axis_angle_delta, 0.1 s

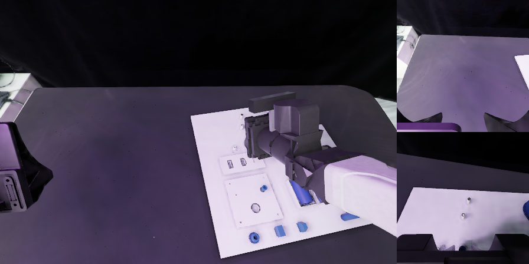R 467 -167 30, 76 13 -64, 18 -98 0, 28. L 332 256 214, 74 2 -68, 1 -100 -2, 73. Camera 215 6 491, 55 -5 -84, -8 -100 1

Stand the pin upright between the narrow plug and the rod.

right position: 0.0 0.2 -0.6; rotation: 0.62 -0.39 0.68 0.5; gripper: 2.8
left position: 0.0 0.0 0.0; rotation: 0.56 0.71 0.42 0.1; gripper: 7.4
